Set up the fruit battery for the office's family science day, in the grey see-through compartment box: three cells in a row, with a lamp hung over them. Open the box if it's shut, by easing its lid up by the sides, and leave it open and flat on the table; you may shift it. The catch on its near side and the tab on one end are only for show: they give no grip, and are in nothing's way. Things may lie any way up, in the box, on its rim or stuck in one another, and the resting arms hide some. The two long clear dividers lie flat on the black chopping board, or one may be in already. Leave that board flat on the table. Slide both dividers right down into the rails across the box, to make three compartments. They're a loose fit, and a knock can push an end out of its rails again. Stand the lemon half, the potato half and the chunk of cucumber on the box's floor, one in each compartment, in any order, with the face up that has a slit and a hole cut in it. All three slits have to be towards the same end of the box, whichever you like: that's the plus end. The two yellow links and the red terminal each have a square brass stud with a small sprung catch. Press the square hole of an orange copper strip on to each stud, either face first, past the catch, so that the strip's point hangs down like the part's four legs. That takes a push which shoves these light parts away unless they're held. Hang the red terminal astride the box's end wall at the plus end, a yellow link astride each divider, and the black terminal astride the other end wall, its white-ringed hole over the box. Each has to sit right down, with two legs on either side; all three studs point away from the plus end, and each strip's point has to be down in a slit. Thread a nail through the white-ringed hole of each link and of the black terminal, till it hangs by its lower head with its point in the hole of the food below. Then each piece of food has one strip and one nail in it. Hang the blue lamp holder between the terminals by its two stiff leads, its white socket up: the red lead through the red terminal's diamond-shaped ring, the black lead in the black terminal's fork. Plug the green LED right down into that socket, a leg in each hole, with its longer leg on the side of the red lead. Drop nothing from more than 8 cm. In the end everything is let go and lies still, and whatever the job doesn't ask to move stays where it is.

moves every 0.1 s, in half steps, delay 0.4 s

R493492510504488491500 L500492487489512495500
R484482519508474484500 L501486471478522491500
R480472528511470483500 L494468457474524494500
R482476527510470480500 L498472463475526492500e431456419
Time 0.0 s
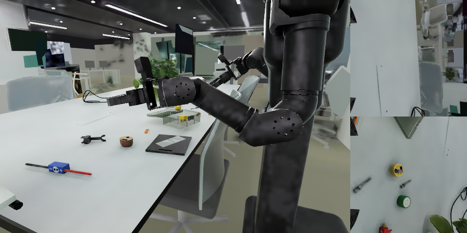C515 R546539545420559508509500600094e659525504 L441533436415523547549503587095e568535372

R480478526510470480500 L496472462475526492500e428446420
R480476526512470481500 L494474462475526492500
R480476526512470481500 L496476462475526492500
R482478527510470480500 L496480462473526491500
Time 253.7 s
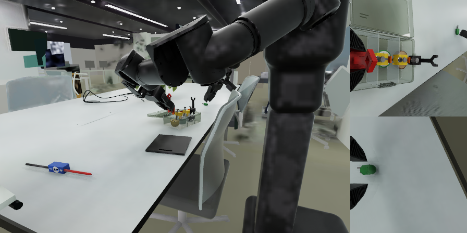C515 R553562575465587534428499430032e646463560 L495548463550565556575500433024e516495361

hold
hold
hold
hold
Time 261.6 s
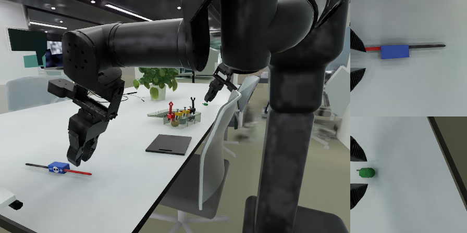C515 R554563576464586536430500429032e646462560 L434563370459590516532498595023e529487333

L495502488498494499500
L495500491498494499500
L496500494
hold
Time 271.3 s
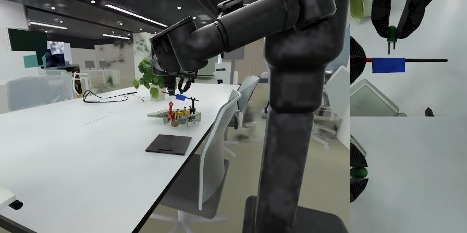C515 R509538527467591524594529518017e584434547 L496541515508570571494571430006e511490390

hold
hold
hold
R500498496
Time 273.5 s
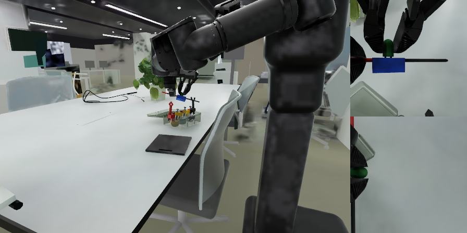C515 R508541522467591524594529518017e579437544 L497542517509570571491571430006e511489393

hold
hold
hold
hold
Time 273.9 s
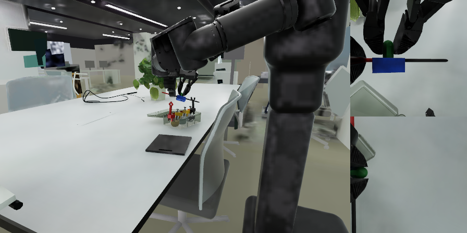C515 R508542521467591525594529517017e579437544 L497542517509570570491571430006e511489393

R500500500500500500514
R500500500500500500510
R500500500500500500508
L497504496
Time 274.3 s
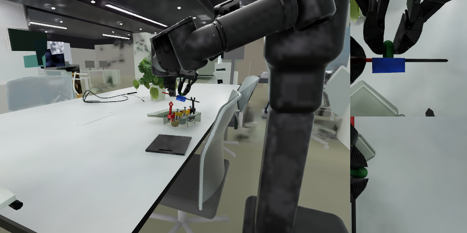C515 R508542521468591524594529518017e579437544 L497542517509570571491571430006e511489393

R508474497 L497504496
R519448494 L497504496
R512452499488510505500 L496504500502496501495
R505472509475520510500 L495502502504492500495
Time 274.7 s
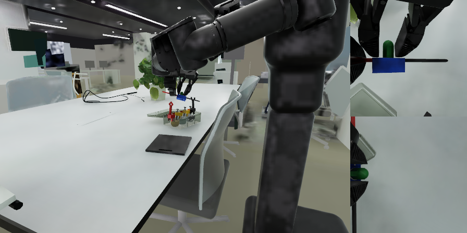C515 R508542521468591524594529518025e579437544 L497541517509570571491572431006e511489393

R504482515469524509500 L495500502507490499495
R504486511468522506500 L495498502509490500495
R501486512470522507500 L496500503509490500495
R500488513470524507500 L496500503509492500495
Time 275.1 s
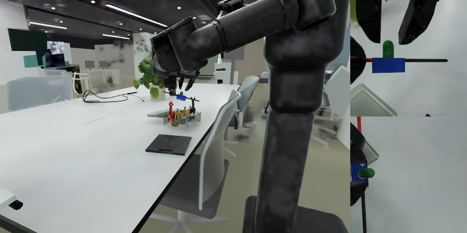C515 R510534521467592520594532511025e585434547 L497541518508569572492573432006e511490392

R500488513469524505500 L496500503509492500495
R498490513468522502500 L493500501508490502495
R497490514468522502500 L497500501507490499495
R499492515469524500500 L497498501507492499495
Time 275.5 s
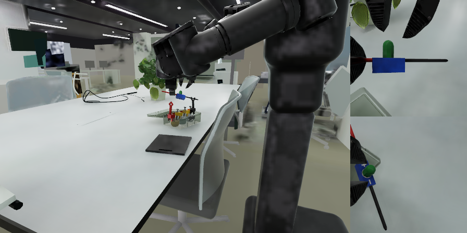C515 R511531524464593505592536488025e597440555 L496540519503564577496577436006e512493389

R497494514467524499500 L495498502509492500495
R496494513467522499500 L494500504509490500495
R497498514469522496500 L496502503509490500495
R498498513470522494500 L496500503509490500495
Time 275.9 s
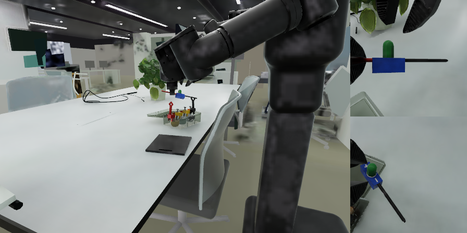C515 R512529526462592489588532465025e605445560 L496539520498559581500581441006e513496386

R496500513470522494500 L495500502507490499495
R496500513468522493500 L496498503507492499495
R496502513467522490500 L497500501504494500495
R494504513469520491500 L497504496
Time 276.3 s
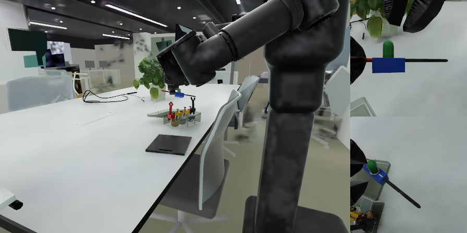C515 R511528528461588474581519445025e610449561 L495538521493553584504585447006e515499385

R494506513470520489500 L497502496
R495508511469520487500 L495502497
R492508512469518487500 L496502498
R493508510469518487500 L496502498
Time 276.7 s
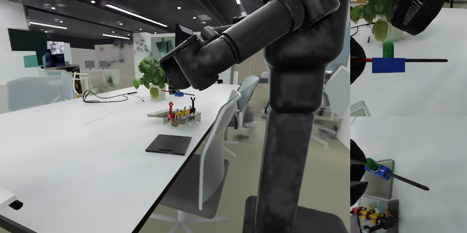C515 R510528530461582459572500431025e612452562 L495538521489550586507587451006e516501384

R493510510471516486500 L496502498
R492512507474514485500 L496502498
R492510507481510488500 L496502498
R495510506483508489500 L496502498
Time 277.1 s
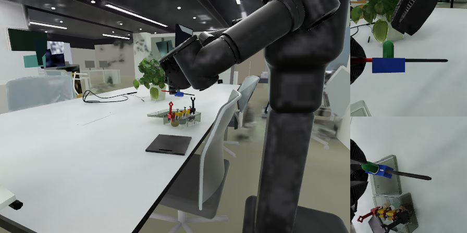C515 R509529531462575446561477425025e609454562 L495538521489550586507587451006e516501384

R496510504479510488500
R495512506479510488500
R496508504477526471511
R499504502474542454511
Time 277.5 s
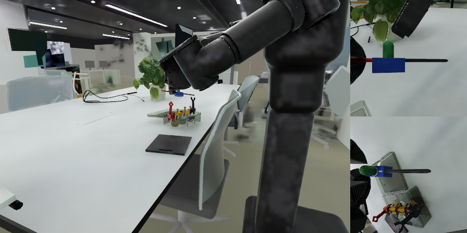C515 R508531533463568436552458425025e605457561 L495538521488550586507587451006e516501384

R497500501476546450509
R498500504476548450500
R498500504474546449500
R498502504474546449500e453528477
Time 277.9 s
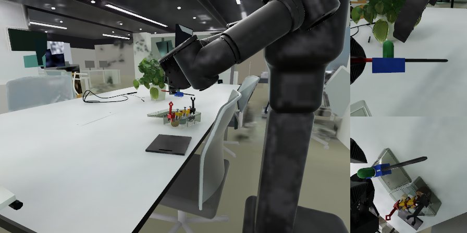C515 R507532533464563431531438428030e599458559 L495538521488550586507587451006e516501384

R499506506475548447500e458536477
R499504506474548449500
R502508510475548447500
R506512510472552439500
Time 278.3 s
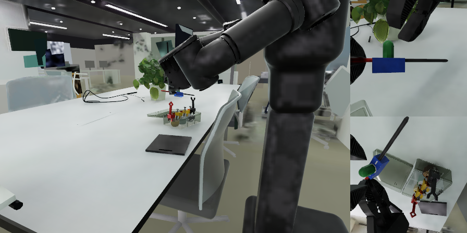C515 R507532533464563431481423440036e590460555 L494538521488550586507587451006e516501384

R508510511467560430500
R510508512463568421500e555456529
R518510513458572414500e566448533
R528512507452572412500e565446530
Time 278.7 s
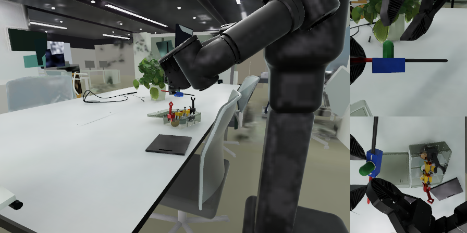C515 R506531532463562431444425463036e586464553 L494538521488550586507587451006e516501384

R529510494454566417500e556448521
R525504486462554432500e543456512
R509494487470546447500
R504496491471546450500
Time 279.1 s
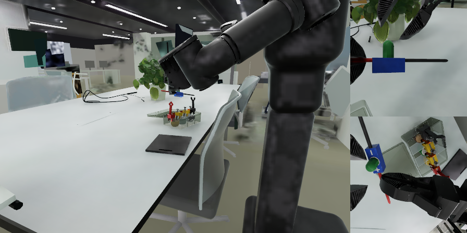C515 R504532535461564434414448501036e592459556 L494538521488550586507587451006e516501384

R504498493474544449500
R503498495474544449500
R498494495473544451500e496486496
R502498496473544451500e493494496
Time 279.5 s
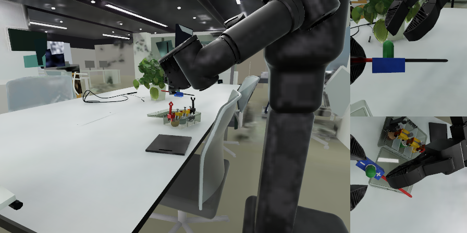C515 R507533534463564432410494543036e599451559 L494538521488550586507587451006e516501384

R498494495485526472500
R496498498498506495500
R496496498
hold
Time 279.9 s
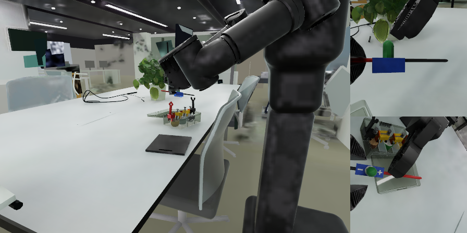C515 R508533534465564432436536568036e599446558 L494538521488550586507587451006e516501384

hold
hold
hold
R489514481
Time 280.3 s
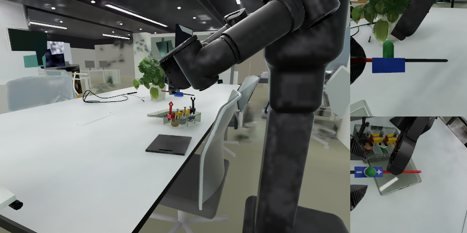C515 R508533533464564432449548571036e598446557 L494538521488550586507587451006e516501384

R481528466500498500500
R489526468
R491520478
R487520480
R489520477
R495512487
R496510489
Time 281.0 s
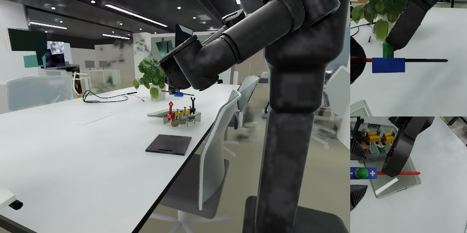C515 R505536529465564432448547571036e595447557 L494538521488550586507587451006e516501384

R495510488
R495512487
R495510488
R494510490
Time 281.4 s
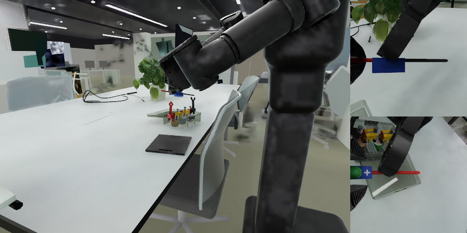C515 R503539526465564432448547571036e593449556 L494538521488550586507587451006e516501384

R494508490
R495508491
R496506494
R499504497498500499473
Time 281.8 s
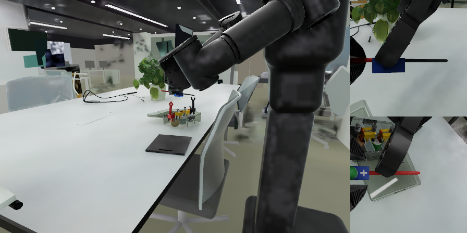C515 R502541523465564432448547571036e591450555 L494538521488550586507587451006e516501384

R498502499498500499473e503508504
R499502497500500500480
R501500498500500500490
R501500498500500500490
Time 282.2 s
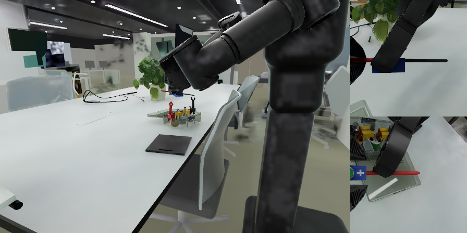C515 R502542522465564432448547571033e590450555 L494538521488550586507587451006e516501384

R501500498498500499490
hold
hold
hold
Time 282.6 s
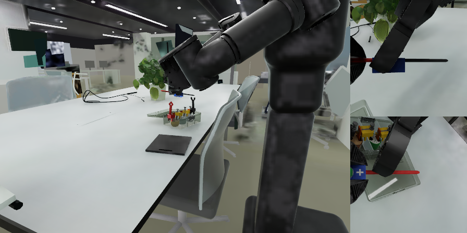C515 R501542522465564432448547571020e591451555 L494538521488550586507587451006e516501384

hold
L500500500500500500516
L500500500500500500516
L500500500500500500513
L500500500500500500506
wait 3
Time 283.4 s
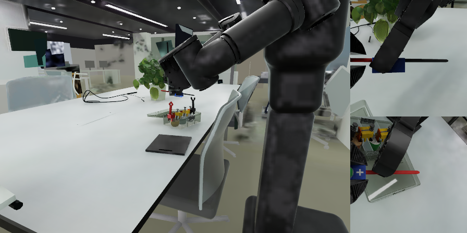C515 R501542522465563431448548571020e591451555 L494538521488550586507587451017e516501384

hold
L504486473
L508470448
L501466436498498504500
L496468436496498509500
L494470435493496510500
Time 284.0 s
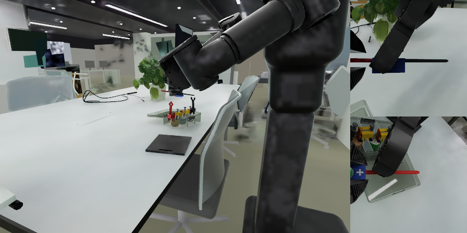C515 R501542522465563431448548571020e591452555 L494538520488550586507587451021e516501382

L496478458495496506500
R505496480510496503490 L496478458496498507500
R513492460517492506490 L493478443494496508500
R516482445517490506490 L487474431493494510500
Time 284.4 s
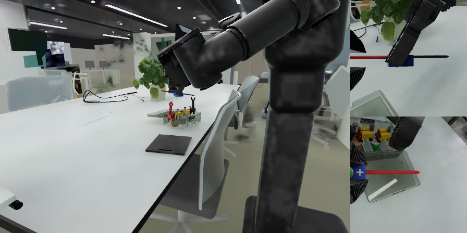C515 R501542522465563431448548571020e591451555 L494532507485552584505585448021e516498370

R512488466510494503490 L497478456496498507500
R512488466510492503490 L494484454496498507500
R513490460515492505490 L492484440493496510500
R515484447517490506490 L486484429492494512500
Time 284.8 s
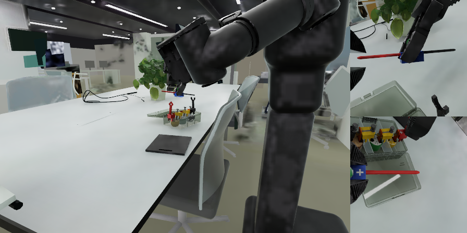C515 R503542517465568436445541573020e592448555 L492528496479554581502583445021e516495361

R514488462512492504490 L495486455496498507500
R512486461511492505490e508492502 L494492453495496506500
R512488457517492506490e506490501 L495496437494496508500
R514482444517490506490 L489496428493494510500
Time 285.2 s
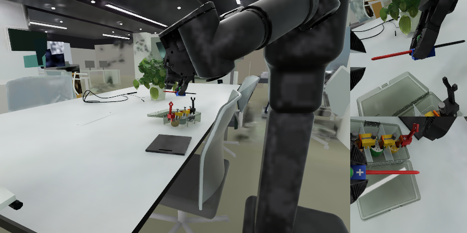C515 R505540509466573441440532574020e593444555 L490524485473556578498581441021e518491351

R510486462511492505490 L494498453495496506500e522490464
R511490463509492504490 L496500454495496506500
R512496461515492505490 L495506437493496510500
R514492449515490505490 L490506426492496512500
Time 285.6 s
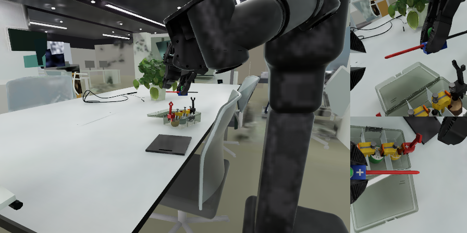C515 R507538501466579448436521574020e594441555 L488523473468557575496578438021e522486342

R509492464510492503490 L496504454495498506500
R508500475508494502490 L495504455495496506500
R504506482507496504490 L495504451495496506500
R508508479505496503490e492506498 L493508450495496506500
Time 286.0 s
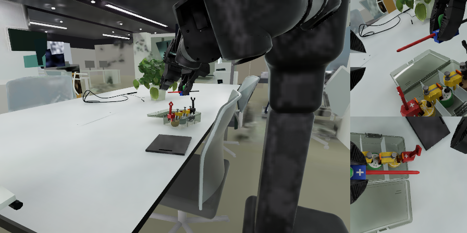C515 R509537495466582453432513572020e592438553 L486523463462558572493576435021e527483334

R505506485 L497506461496498504500
R507506486503496499490 L500506469496498503500
R504504491 L500504478496498503500
R504506488504498502490 L501504489
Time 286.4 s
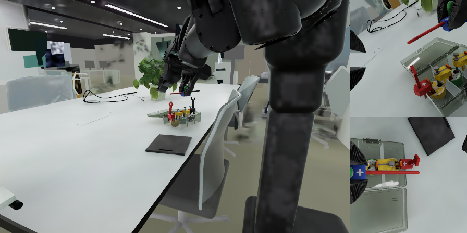C515 R511537489466584458429506570020e589435550 L484523451456559568491572432021e532477326

R504508488505498503490 L502502496
R507508486
R504506487502498501490
R504508487504498502490
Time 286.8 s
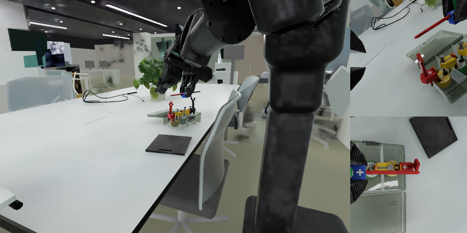C515 R511538486466585460427504569020e588436550 L483524445454559566490571430021e536474323

R504508487
R504506487502498501490
R504504493
R503500495
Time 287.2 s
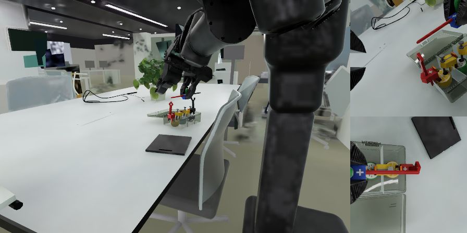C515 R512540484466586462427501568020e586436549 L483524445454559566490570430021e536474323

hold
hold
R501504498
R501510498
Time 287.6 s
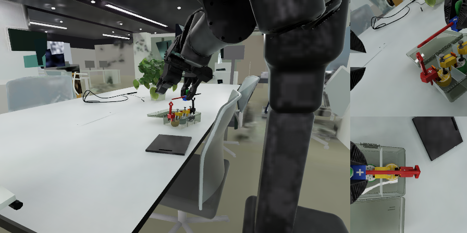C515 R512541483465586463426499567020e585436548 L484524445454559566490570430021e536474323

R501512498500498500490
R499514502
R499514502
R502514501
R500512500
R497512501
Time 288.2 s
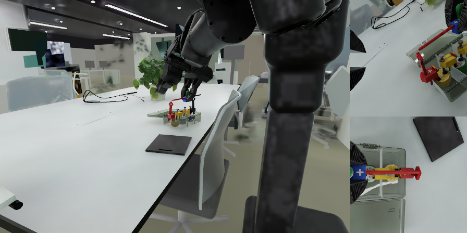C515 R513543482465586463425499567020e584437548 L484524445454559566490570430021e536474323

R497510501
R496506498
R494502495
R493500492
